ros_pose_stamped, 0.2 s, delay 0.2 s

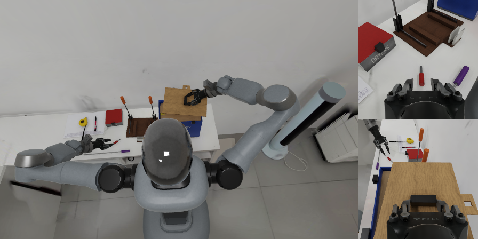R 529 -96 317, 18 71 -68, 98 -12 14, 56. L 381 438 46, 44 -50 -75, -74 -67 0, 39. Camera -182 -24 1323, 49 -2 -87, -4 -100 0
right_pose: {position: {x: 0.5287, y: -0.0961, z: 0.3166}, orientation: {x: -0.669, y: -0.627, z: -0.337, w: 0.213}}
right_gripper: {position: 0.0560}
left_pose: {position: {x: 0.3805, y: 0.4378, z: 0.0459}, orientation: {x: 0.854, y: -0.380, z: 0.324, w: 0.146}}
left_gripper: {position: 0.0391}

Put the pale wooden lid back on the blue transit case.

right_pose: {position: {x: 0.5270, y: -0.0631, z: 0.3113}, orientation: {x: -0.636, y: -0.667, z: -0.316, w: 0.222}}
right_gripper: {position: 0.0156}
left_pose: {position: {x: 0.3804, y: 0.4379, z: 0.0458}, orientation: {x: 0.854, y: -0.380, z: 0.324, w: 0.146}}
left_gripper: {position: 0.0385}
